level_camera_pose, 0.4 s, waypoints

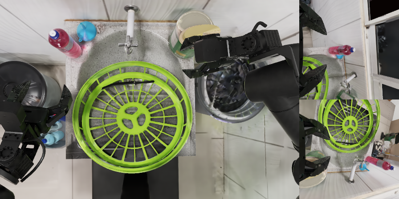R 147 665 137, -49 87 2, -15 -11 98, 58. L -255 652 72, 7 58 81, 99 3 -10, 95. Camera 853, 6 100 2, 100 -6 0
R537666284451587502485489598058 L436663268507558581599503490095

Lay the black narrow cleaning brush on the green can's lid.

R525680275450587499486493599039
